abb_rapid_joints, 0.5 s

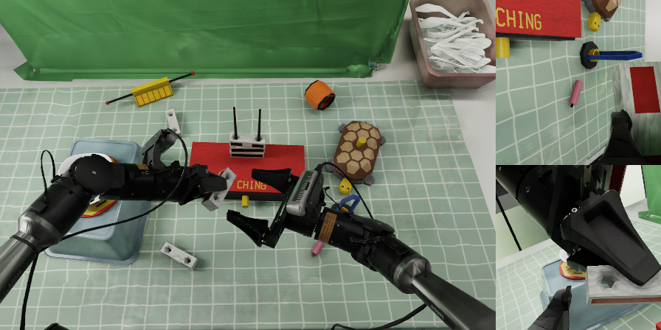R joints 26 78 -31 -55 -54 52, 249 -14 251, 38 92 -7, 89 -38 -26, 99. L joints -21 78 -60 -53 50 -3, 275 45 236, 26 -75 -60, -2 -63 78, 26. Camera 6 -30 848, 45 2 -89, 2 -100 -2
T_ROB_R: MoveAbsJ [25.9,78.1,-31.4,-55.4,-54.0,52.4], vmax, fine, tool0;
T_ROB_R: g_MoveTo 98.6;
T_ROB_L: MoveAbsJ [-21.4,78.1,-59.9,-52.6,50.1,-3.1], vmax, fine, tool0;
T_ROB_L: g_MoveTo 25.7;

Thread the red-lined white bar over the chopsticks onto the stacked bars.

T_ROB_R: g_MoveTo 99.8;
T_ROB_L: MoveAbsJ [-21.7,76.1,-59.9,-53.8,49.3,-3.5], vmax, fine, tool0;
T_ROB_L: g_MoveTo 0.0;
